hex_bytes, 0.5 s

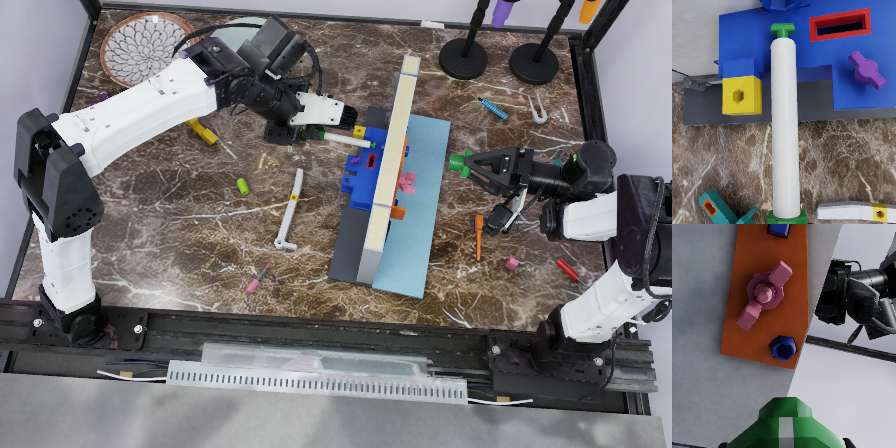R 240 757 428, -98 0 21, -5 -97 -25, 45. L -19 747 484, 54 84 11, -21 26 -94, 16. Camera 926, 2 92 39, 100 -2 0

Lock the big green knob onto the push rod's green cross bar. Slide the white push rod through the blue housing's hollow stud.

800800800800800800A358017FC7FB800800800FFF
